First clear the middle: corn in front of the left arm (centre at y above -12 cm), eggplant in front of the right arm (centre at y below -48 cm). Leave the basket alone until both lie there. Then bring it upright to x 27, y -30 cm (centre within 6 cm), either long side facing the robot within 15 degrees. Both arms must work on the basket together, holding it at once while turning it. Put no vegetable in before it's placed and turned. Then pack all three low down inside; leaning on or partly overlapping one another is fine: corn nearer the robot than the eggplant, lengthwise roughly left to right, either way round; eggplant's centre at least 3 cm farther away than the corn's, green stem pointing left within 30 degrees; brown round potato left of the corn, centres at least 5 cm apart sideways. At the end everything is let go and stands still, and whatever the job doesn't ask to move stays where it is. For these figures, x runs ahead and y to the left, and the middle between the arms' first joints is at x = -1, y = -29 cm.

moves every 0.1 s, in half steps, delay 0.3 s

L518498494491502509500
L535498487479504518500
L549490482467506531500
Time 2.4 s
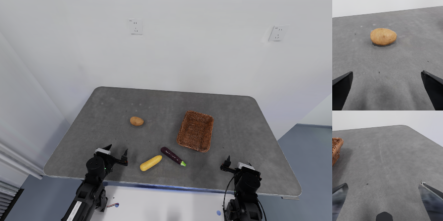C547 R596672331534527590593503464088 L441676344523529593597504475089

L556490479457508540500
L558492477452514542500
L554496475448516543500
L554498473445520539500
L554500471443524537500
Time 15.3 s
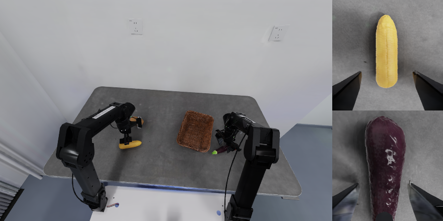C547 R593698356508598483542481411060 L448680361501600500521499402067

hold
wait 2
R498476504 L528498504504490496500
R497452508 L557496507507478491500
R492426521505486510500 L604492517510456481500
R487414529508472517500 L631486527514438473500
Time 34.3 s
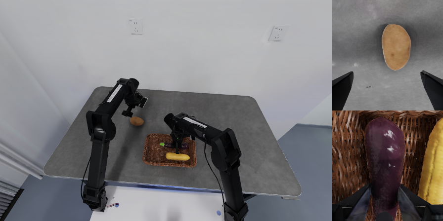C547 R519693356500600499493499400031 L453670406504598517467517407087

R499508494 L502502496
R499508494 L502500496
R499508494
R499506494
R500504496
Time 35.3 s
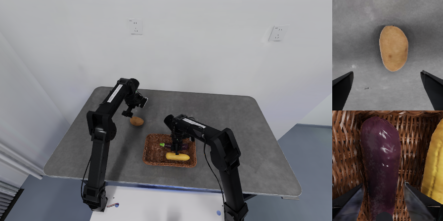C547 R519695355500600499492499400048 L453670406504599516467516407087

R500440500 L502562502488486499500
R523412490500500500513 L502596502482480502500
R546400480498500498513 L500610500480478502500
R592414468498500498529 L500590500486484501500
R623436459498498498523 L500564502490492503500
R638454454498498498516 L500536504494496501485
R636464454500496498506 L498526502496498500485
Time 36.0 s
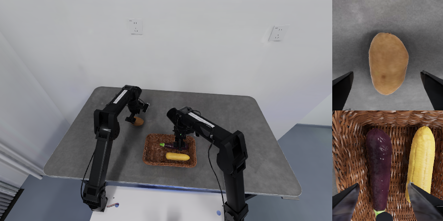C547 R526677353500600499492499400071 L454692405502600502478502403087

R609474462 L498512500498500500460
R584482473 L498506500500500500460
R545492486 L498502500500498500460
R520494494 L498502500500498500460
R506498497 L498478500504498500460
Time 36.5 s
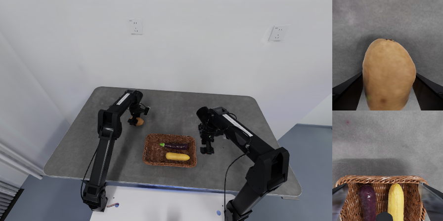C547 R555669343500600498491498400087 L454697405501600499479500402057

R504498498 L498452502508500499460
R504496500 L498432502510500499490
R504496500 L498426502512498499490
R504498500 L498456498506498499490
R504498500 L498482498
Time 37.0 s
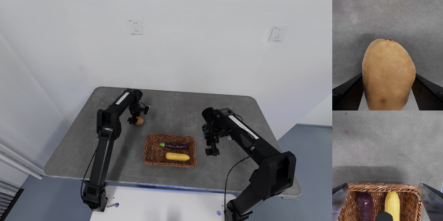C547 R557668342500600498492498400087 L454690406502600503479503402056

L498496498
hold
hold
hold
hold
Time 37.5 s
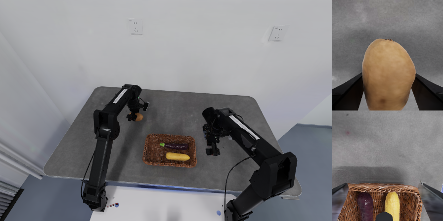C547 R557668342500600499493499400087 L454685406503600506479506402056

L510492481
L523484460
L546468432500496500490
L563460414502492500490
L569460400500490500490
L569462396500488500490
L567466394500486500490
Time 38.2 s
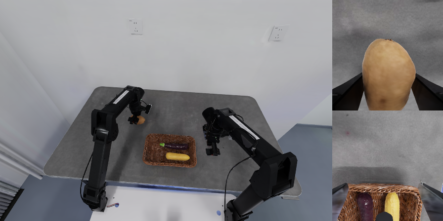C547 R557668342501600498493499400087 L461681392502600503481503402056

L567470392498486500490
L569480392498486500490
L568490388498486500490
L561516398498488500490
L556536411500488500490
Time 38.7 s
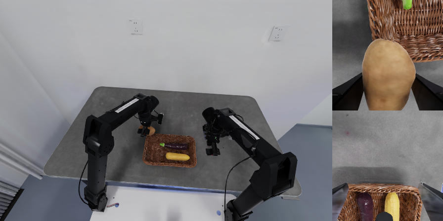C547 R557668342501600498493499400087 L479673365501600501488501401056

L536562451500490498490
L519574482502492498490
L508564503504494498490
L507548505506498497490
L507530507506500495490
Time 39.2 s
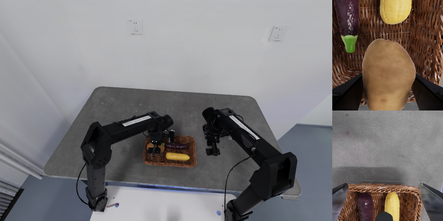C547 R557668342501600498493499400087 L489684346500600498494498400056

L505522506
L503512506502500498518
L500506504502500500518
L500502502502500500515
hold
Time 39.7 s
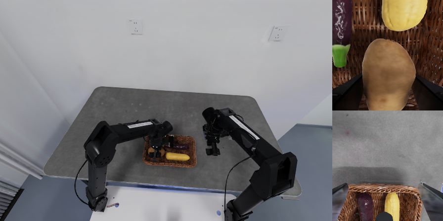C547 R557668342501600498493499400087 L490692346501600499495499400058

hold
hold
hold
hold
L500476500
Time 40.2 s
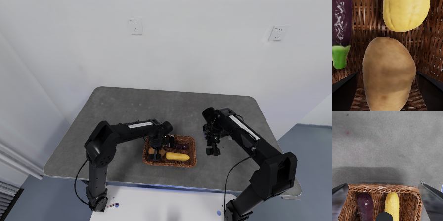C547 R557668342501600498493499400087 L489693347501600499495499400073

L500454500
L500420500
L496400498
L493390495498500502515
L491392493496500502515
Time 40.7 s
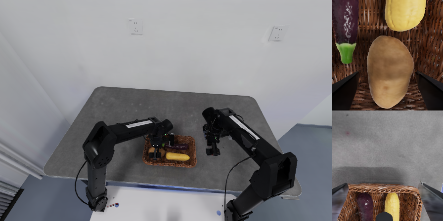C547 R557668342501600498493499400087 L490685347502600501495501400073

L491414491496500504508
L493436491
L493470491494500505500
L493492495
L496502496
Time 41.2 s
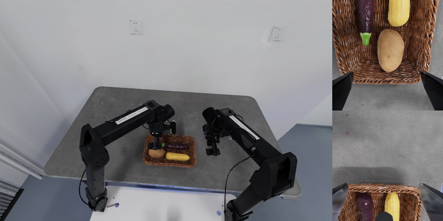C547 R557668342501600498493499400087 L490661348502600502495502400087

hold
hold
hold
hold
hold
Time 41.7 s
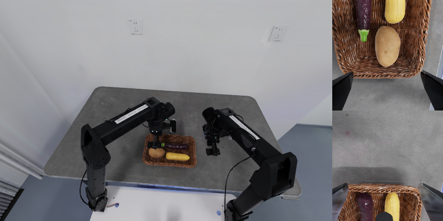C547 R557668342501600498493499400087 L490660347501600500495500400087

hold
hold
hold
hold
hold
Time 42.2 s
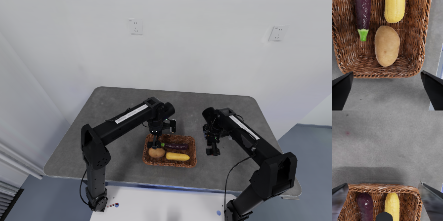C547 R557668342501600498493499400087 L489660347501600500495500400087

hold
hold
hold
hold
hold
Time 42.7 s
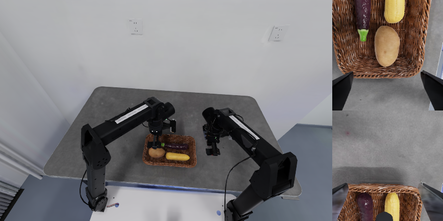C547 R557668342501600498493499400087 L490660347501600500495500400087

done
